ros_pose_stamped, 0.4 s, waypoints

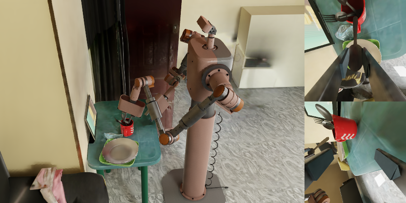R 350 -28 86, 69 51 -52, -41 -31 -86, 77. L 499 148 206, 25 -14 -96, -90 33 -29, 23. Camera 499 1557 1298, -9 -82 -56, -99 11 0
right_pose: {position: {x: 0.3500, y: -0.0279, z: 0.0860}, orientation: {x: -0.779, y: 0.389, z: -0.224, w: 0.438}}
right_gripper: {position: 0.0770}
left_pose: {position: {x: 0.4991, y: 0.1480, z: 0.2063}, orientation: {x: -0.563, y: 0.814, z: -0.132, w: 0.063}}
left_gripper: {position: 0.0227}

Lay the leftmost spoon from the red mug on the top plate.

right_pose: {position: {x: 0.3499, y: -0.0280, z: 0.0860}, orientation: {x: -0.778, y: 0.390, z: -0.224, w: 0.438}}
right_gripper: {position: 0.0778}
left_pose: {position: {x: 0.5292, y: 0.2292, z: 0.1605}, orientation: {x: -0.631, y: 0.730, z: -0.214, w: -0.153}}
left_gripper: {position: 0.0001}
